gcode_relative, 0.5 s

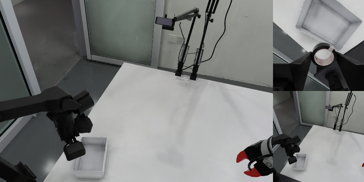R 187 -72 108, -1 1 -100, -66 -75 0, 50. Camera -195 -447 809, 72 25 -65, 35 -94 3

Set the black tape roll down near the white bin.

G91 G1 X-46.2 Y29.2 Z-23.0 A-0.1 B0.0 C1.8 S30.2
